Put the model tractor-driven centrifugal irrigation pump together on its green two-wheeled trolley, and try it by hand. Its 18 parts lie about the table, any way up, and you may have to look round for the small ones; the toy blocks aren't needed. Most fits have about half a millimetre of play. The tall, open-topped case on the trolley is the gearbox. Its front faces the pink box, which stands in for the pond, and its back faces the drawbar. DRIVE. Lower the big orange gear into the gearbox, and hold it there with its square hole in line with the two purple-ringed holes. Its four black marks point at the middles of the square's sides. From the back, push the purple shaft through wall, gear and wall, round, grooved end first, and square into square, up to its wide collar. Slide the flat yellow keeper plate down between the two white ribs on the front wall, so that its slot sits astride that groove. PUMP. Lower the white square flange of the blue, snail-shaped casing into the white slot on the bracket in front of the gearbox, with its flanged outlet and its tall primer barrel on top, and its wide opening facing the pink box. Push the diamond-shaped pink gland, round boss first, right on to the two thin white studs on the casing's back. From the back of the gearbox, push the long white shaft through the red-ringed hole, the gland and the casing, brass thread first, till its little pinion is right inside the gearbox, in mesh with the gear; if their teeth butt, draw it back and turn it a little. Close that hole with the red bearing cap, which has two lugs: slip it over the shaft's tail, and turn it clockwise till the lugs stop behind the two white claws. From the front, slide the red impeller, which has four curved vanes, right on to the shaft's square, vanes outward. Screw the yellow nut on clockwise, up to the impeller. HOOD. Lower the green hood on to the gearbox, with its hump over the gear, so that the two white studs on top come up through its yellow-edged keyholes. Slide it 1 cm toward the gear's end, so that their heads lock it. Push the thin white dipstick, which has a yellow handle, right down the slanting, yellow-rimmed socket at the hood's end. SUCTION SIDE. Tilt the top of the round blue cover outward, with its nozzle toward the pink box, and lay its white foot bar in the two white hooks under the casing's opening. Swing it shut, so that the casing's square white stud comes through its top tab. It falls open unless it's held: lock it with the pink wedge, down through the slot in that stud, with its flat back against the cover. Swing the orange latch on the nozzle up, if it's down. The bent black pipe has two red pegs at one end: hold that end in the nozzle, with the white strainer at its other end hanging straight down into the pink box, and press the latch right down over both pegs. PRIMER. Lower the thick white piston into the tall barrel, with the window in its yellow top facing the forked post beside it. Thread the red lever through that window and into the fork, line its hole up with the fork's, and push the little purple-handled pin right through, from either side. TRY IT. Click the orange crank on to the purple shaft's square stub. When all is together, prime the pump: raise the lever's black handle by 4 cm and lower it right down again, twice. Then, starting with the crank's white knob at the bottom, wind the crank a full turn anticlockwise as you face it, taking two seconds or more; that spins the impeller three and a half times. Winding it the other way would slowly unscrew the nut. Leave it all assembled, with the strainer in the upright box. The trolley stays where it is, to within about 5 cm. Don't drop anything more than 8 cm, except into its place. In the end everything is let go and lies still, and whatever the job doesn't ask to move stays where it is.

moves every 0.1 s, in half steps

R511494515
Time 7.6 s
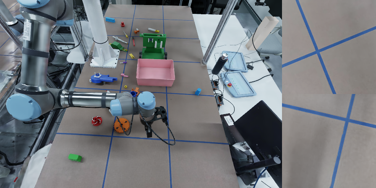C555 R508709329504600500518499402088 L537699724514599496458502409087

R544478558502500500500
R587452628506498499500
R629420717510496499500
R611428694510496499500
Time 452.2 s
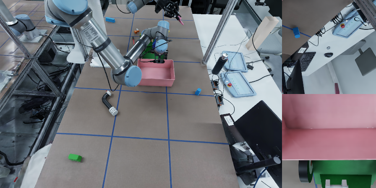C555 R533704495505573568400500506049 L564632500573550454566468568014

L522492494516502500490
L512494497506502501490
L506496499
L504496500
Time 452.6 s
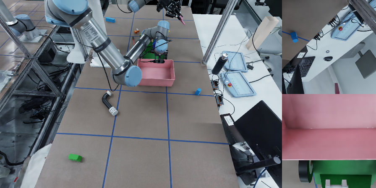C555 R533704495505573568400500506049 L566631499572553455566465566014

L502496500
hold
hold
hold
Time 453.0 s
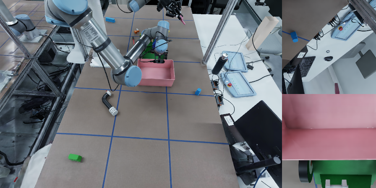C555 R533704495505573568400500506049 L566631499572553455567465566014

L498510498504500502490
L493534495519506506490
L485570491538514514490
L473608489559524524490
L455640490576536535490
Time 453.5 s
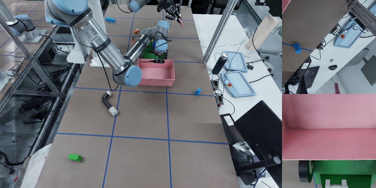C555 R533704495505573568400500506049 L565638498567562460571460558014

L434660498587546548490
L408666509590552558490
L387656521589556568490
L372634530581556573490
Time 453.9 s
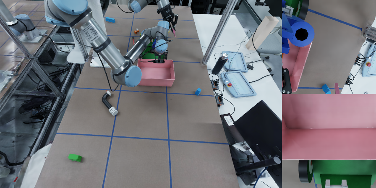C555 R533704495505573568400500506049 L556657499543587477589463526014

L363606533570554576490
L367578533555548573490
L380552528542538564490
L408530521529528549490
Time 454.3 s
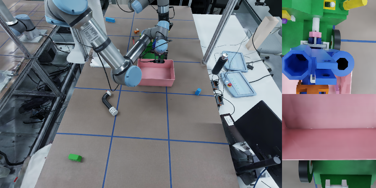C555 R533704495505573568400500506049 L542668502515599494599485502014

L437516512517518533490
L463508508510510517490
L480504504505506510490
L490502501
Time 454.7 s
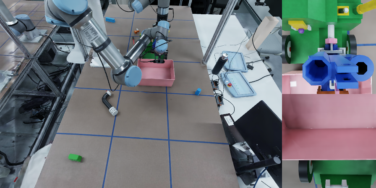C555 R533704495505573568400500506049 L534670504502600501600498494014

L494502499
hold
hold
hold
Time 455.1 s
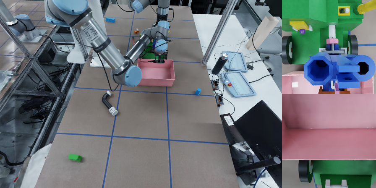C555 R533704495505573568400500506049 L534670504501600501600499493014

hold
L498502500500498500490
L498502498500496502490
L500504500
L500508500
L500510500
L502512502
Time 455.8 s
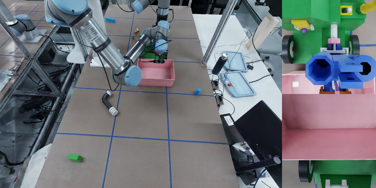C555 R533704495505573568400500506049 L534670504500600501600500495014

L502512502
L502514502
L502516504
L502516504
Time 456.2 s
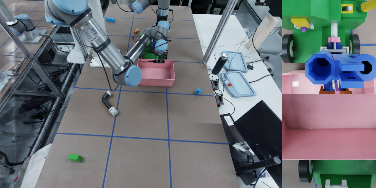C555 R533704495505573568400500506049 L533671503500600501600500495014

L503514506
L503514506
L503514506
L503514506
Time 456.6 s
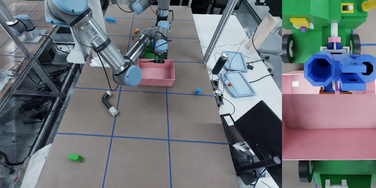C555 R533704495505573568400500506049 L533673503500600501600500495014

L503512506
L502512504
L502512504
L502512504
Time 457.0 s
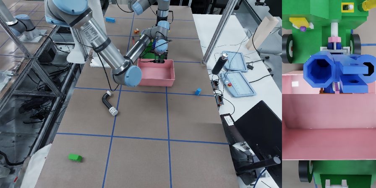C555 R533704495505573568400500506049 L533673503500600501600500495014

L503512506
L503512506
L503512506
L503510506
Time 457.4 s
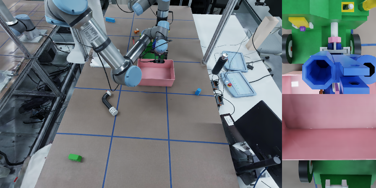C555 R533704495505573568400500506049 L534674504500600501600500495014

L502508504
L502508504
L502506504
L500506504
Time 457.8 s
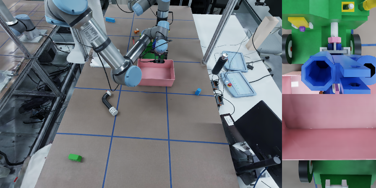C555 R533704495505573568400500506049 L534675504500600501600500495014

L500504504
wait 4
L500502500
L500506500
L500510500
L500514500
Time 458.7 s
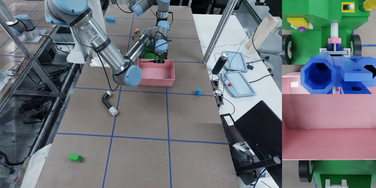C555 R533704495504573568400500506049 L534676504500600501600500495014

L500514500
L502514500
L502514502
L502514502
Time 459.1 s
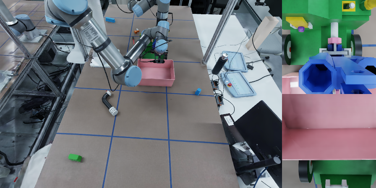C555 R533704495504573568400500506049 L534677504500600501600500495014

L500512502
L500512502
L500512502
L500512502
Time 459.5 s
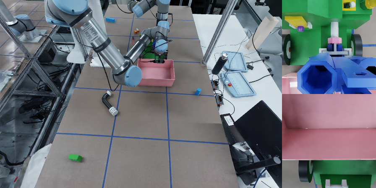C555 R533704495504573568400500506049 L534678504500600501600500495014

L500510502
L500510502
L502510502
L502512502
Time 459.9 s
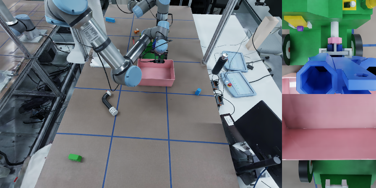C555 R533704495504573568400500506049 L534679504500600501600500495014

L502512502
L500514502
L500512502
L500512502
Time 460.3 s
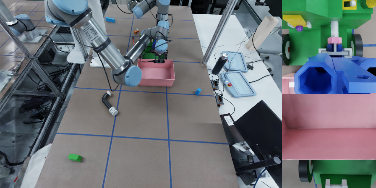C555 R533704495505573568400500506049 L534680504500600501600500495014

L500510502
L500508502
L500506502
L500506500
L500506502
L500506500
L500506502
L500506500
L500506502
L500506502
L500506500
L500504500
L500504500
R500500500500500500514 L500504502500500502530
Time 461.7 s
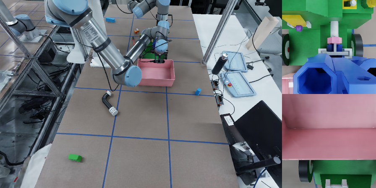C555 R533704495505573568400500506049 L534680504500600501600500495014

R500500500500500500512 L500504502500500502530
R500500500500500500512 L500504502500500502530
R500500500500500500512 L500504500500500502530
R500500500500500500512 L500504500500500500529
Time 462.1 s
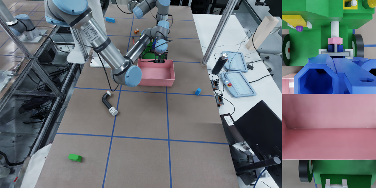C555 R533704495505573568400500506061 L534681505500600501600500495037

L500500500500500500514
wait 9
R499488494 L500490500
R499478488 L500478498
R498468482 L500468500
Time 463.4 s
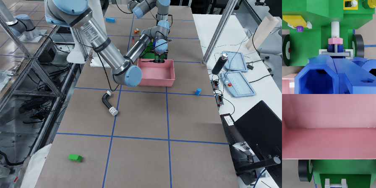C555 R533704495504573568400500506061 L534681505500600501600500495044

R500460476 L502458498
R501458474 L502450496
R501458470 L502450496
R499464474 L502456496
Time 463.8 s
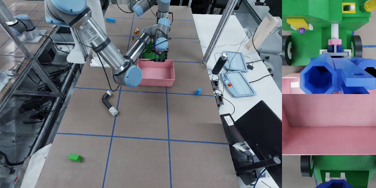C555 R533698493504573568400500506061 L534676505500600501600500495044

R500474480 L500466498
R501484486 L500476498
R501490490 L500484498
R501494492 L500488498
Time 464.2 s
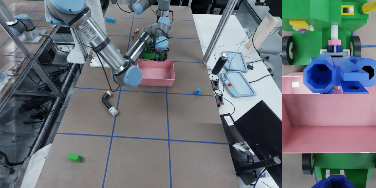C555 R533696491504573568400500506061 L534673505500600501600500495044

R501496494 L500492496
R501498494 L502494498
R502500496 L502496498
hold
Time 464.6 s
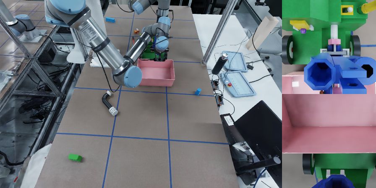C555 R533695491505573568400500506061 L534672504500600501600500495044

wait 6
R496502498500498500500
R483504494504492498500
R464506483508480495500
R439506470513468493500
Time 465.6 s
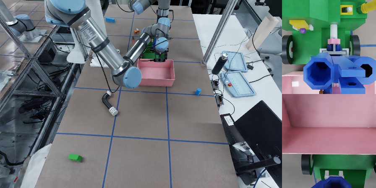C555 R532696490503573569400501503061 L534672504500600501600500495044

R411506456519454488500
R383504437525440484500
R357498417530428479500
R329492398534418473500
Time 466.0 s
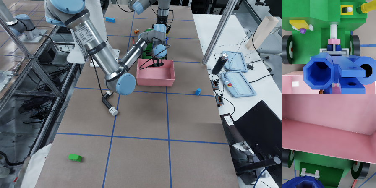C555 R519697483491566575402508481061 L534672504500600501600500495044

R303486378535408468500
R279478358537400464500
R324482386529422471500
R313476371529418467500
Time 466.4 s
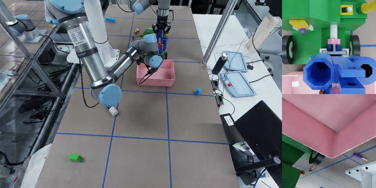C555 R495695468470557576418525449061 L534672504500600501600500495044

R302472358531412463500
R279464336532402457500
R322470366527422465500
R317466357526416461500
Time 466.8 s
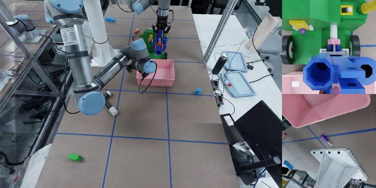C555 R472692451452554569446544428061 L534673504500600501600500495044

R317462351526414459500
R310458338528404455500
R311454331527400451500
R323452336527400449500
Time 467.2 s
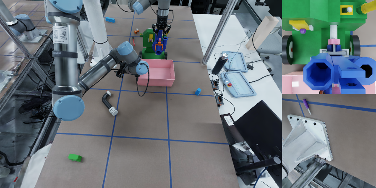C555 R449687432438557554485559420061 L534672504500600501600500495044

R345452348525406449500
R369454366522414454500
R393456386518424458500
R417462408514434462500
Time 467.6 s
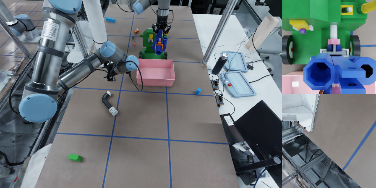C555 R432682415434566536526565428061 L534672504500600501600500495044

R439468430511448471500
R459476452508462477500
R475484470505476485500
R486490483501486492500
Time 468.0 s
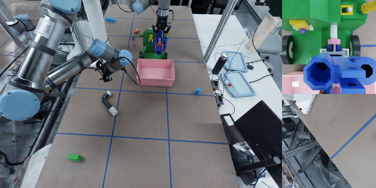C555 R426679408435571527544564437061 L534673504500600501600500495044

R493494493502492496500
R496496496
R498496498
hold
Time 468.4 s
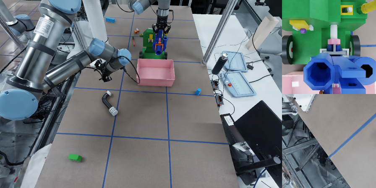C555 R426678408435572525547564439061 L534673504500600501600500495044

hold
R498502496498498500500
R491510489492494503500
R481522474485486508500
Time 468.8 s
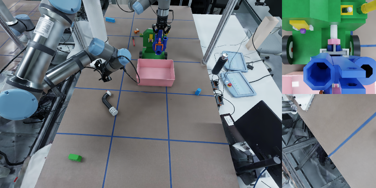C555 R426678407435572525547563439061 L534673504500600501600500495044

R470536455473476513500
R459550434464466518500
R458560414454454519500
R458568396446442519500
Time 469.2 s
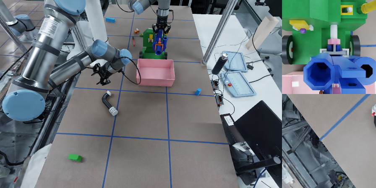C555 R421684400428570505552558437061 L534673504500600501600500495044

R466572381439432516500
R480576373435422512500
R500578373434412506500
R521580379438404500500
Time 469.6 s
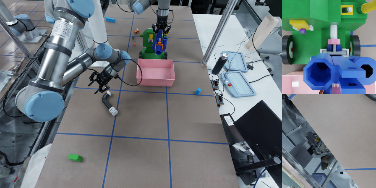C555 R417692384429561465568545442061 L534673504500600501600500495044

R542582395441398494500
R560586418449392487500
R575592447458390482500
R584598480470388477500
